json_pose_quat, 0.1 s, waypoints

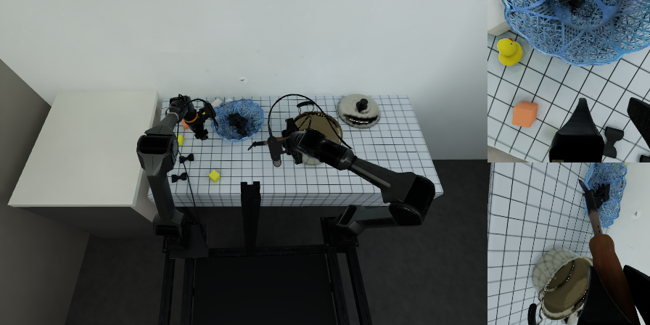R 256 -97 276, 57 16 -81, 78 21 59, 30. L 425 223 93, 13 -19 -97, -91 -41 -4, 50. Camera -197 43 1008, 46 1 -89, -3 -100 -2
{"right": {"position": [0.256, -0.097, 0.276], "rotation": [0.185, 0.577, 0.756, 0.247], "gripper": 0.030}, "left": {"position": [0.425, 0.223, 0.093], "rotation": [0.045, 0.834, -0.540, 0.105], "gripper": 0.050}}

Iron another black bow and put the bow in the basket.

{"right": {"rotation": [0.182, 0.572, 0.759, 0.250], "gripper": 0.000}, "left": {"position": [0.374, 0.290, 0.075], "rotation": [0.066, 0.799, -0.591, 0.091], "gripper": 0.051}}
